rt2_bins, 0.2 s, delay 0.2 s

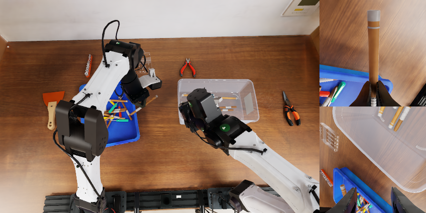R 307 -71 153, 57 27 -78, -69 -36 -63, 36. L 339 84 127, -30 -24 -92, -77 -52 38, 7. Camera 67 30 794, 37 -2 -93, -3 -100 1

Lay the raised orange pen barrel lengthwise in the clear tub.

0 119 148 129 128 115 143 136 126 120 132 127 128 132 255
